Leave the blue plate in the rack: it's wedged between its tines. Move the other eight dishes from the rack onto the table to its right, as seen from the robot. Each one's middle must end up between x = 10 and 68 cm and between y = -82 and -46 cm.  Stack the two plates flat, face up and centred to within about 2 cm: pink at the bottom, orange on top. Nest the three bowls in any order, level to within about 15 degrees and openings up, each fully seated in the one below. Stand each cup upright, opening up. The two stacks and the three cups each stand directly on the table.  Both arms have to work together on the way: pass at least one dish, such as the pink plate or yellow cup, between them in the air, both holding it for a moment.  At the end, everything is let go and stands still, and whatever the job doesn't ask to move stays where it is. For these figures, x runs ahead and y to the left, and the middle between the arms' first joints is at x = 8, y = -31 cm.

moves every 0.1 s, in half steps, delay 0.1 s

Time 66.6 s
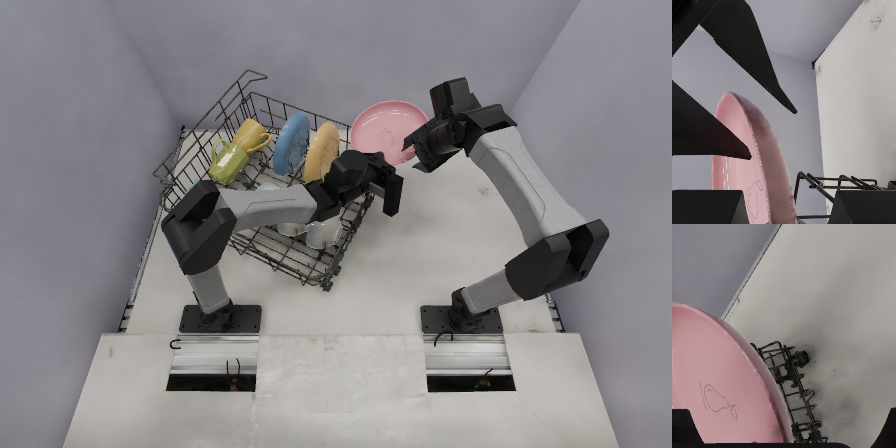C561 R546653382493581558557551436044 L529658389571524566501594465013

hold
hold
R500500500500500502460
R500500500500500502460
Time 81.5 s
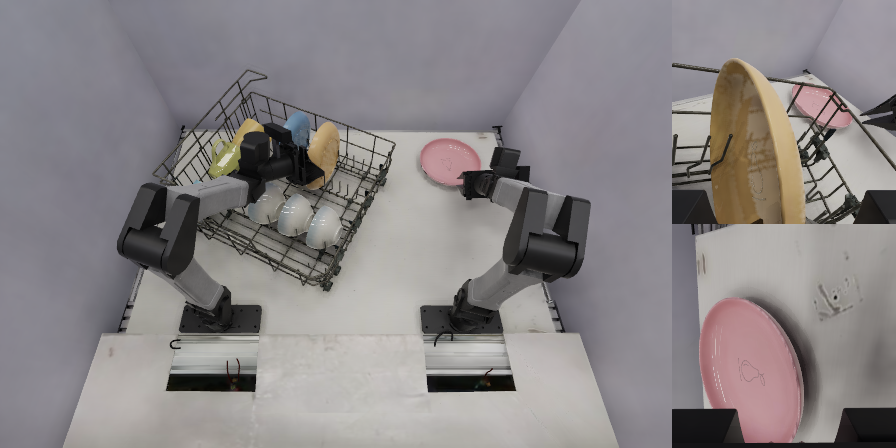C561 R593697397512574566504566425019 L490678391580528554561462430032

R499504487492500498500 L509468523511498498500
R501504488492500498500 L508470520511498498500
R501504488492500498500 L506474518509498498500
R501504488492500498500 L507474516509498498500
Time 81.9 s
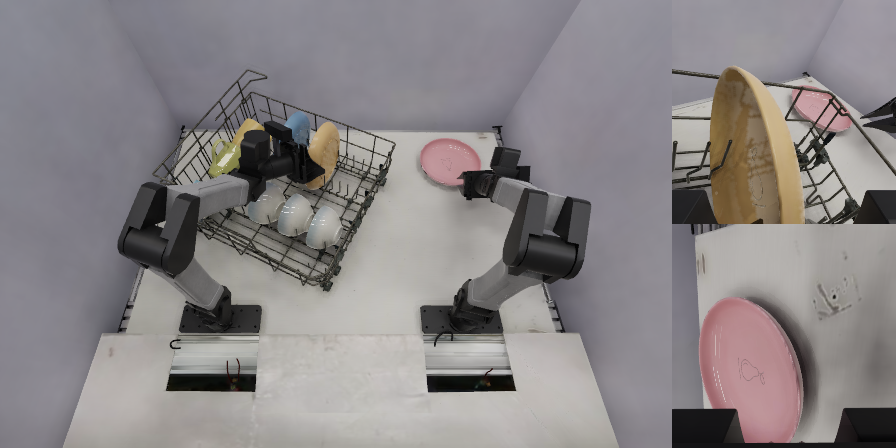C561 R593697397512574566504566425019 L490677392580528554560462430032

R501504488492500498500 L507474516509498498500
R501504488492500498500 L506474518509498498500
R501506488492500498500 L507474516509498498500
R500504490492500498500 L507476516509498498500
R501504494494500499500 L507474516509498498500
R503502497 L507474516509498498500
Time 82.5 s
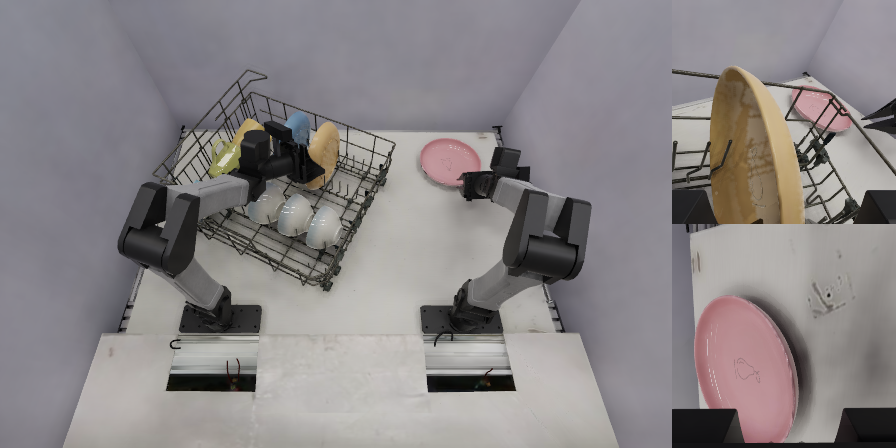C561 R593697396512576564504564424019 L490677392580528554560462430032

L507474516509498498500
L507474516509498498500
L507474516509498498500
L507476516509498498500
L505482514506498499500
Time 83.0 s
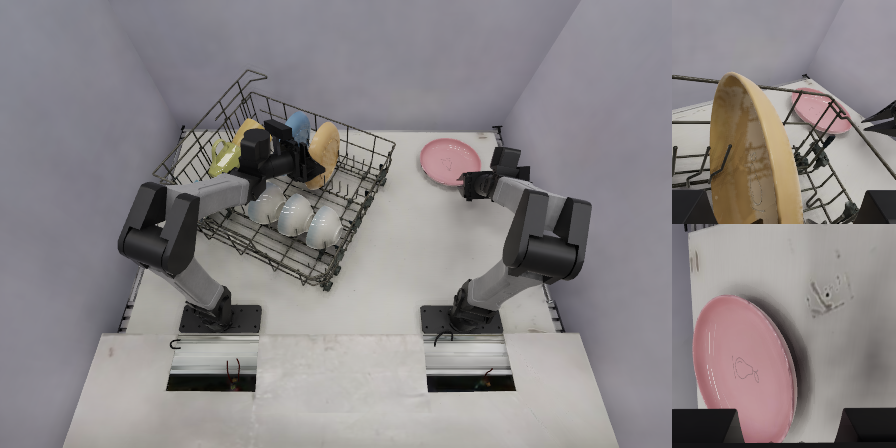C561 R593697396512576564504564423019 L491675392580526554560463430032

L502492509
L501498504
hold
hold
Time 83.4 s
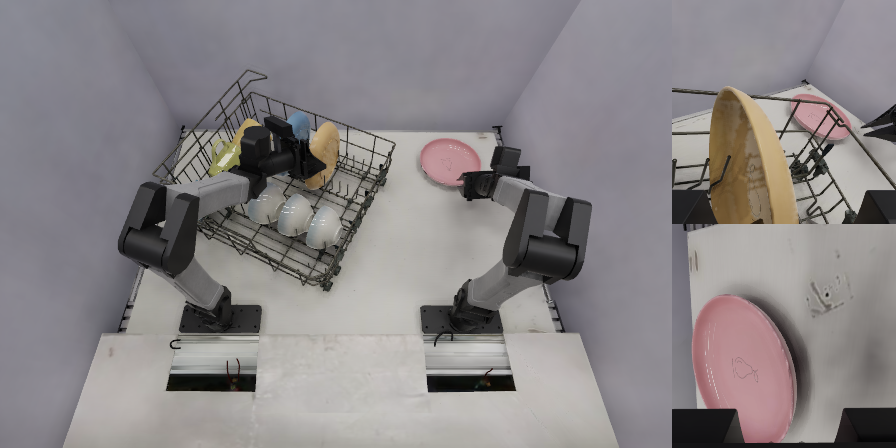C561 R593697395511576563505563423019 L491674393580525555560464429032

hold
L500500502502498500468
L500500502502498500468
L500500502502500500481
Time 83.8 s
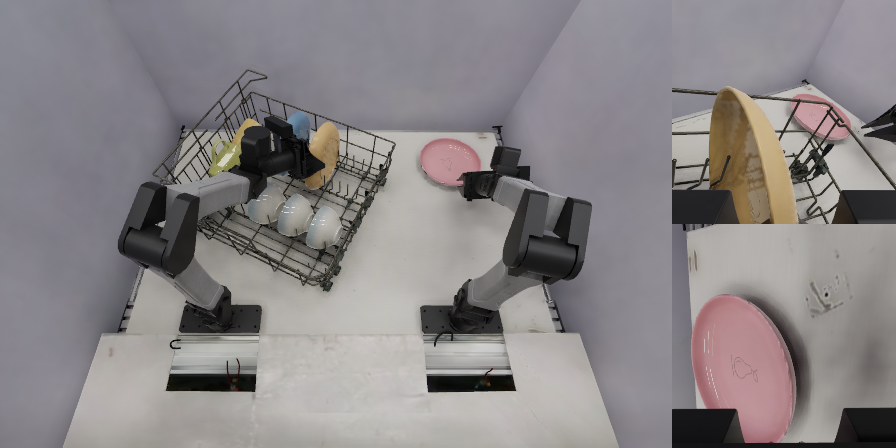C561 R593697395511576563505563423019 L491674394579525555561464429016

L500500500500500500487
L500500500500500500487
L500500500500500500487
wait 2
L500496500497502495490
L500492500496502489490
L495482505494502480490
L490472506492504471490
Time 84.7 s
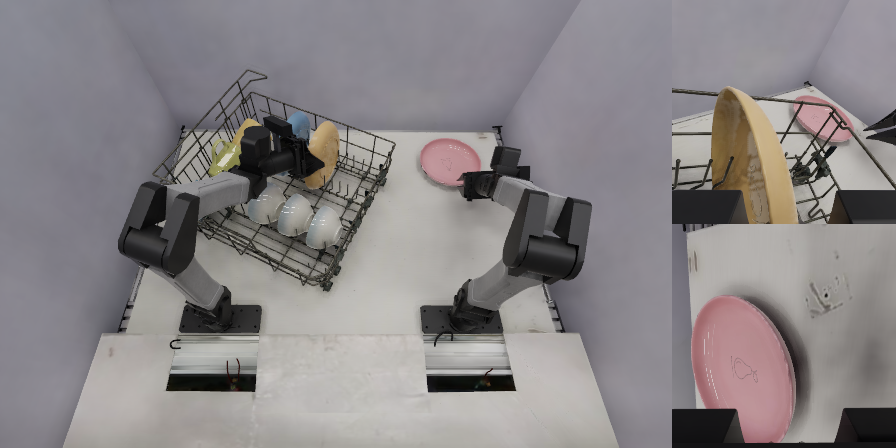C561 R593697395512576563505563423019 L491673394579524556561463430013

L487464503492506465490
L483456502493508461490
L478454497492508463490
L475458492492506465490
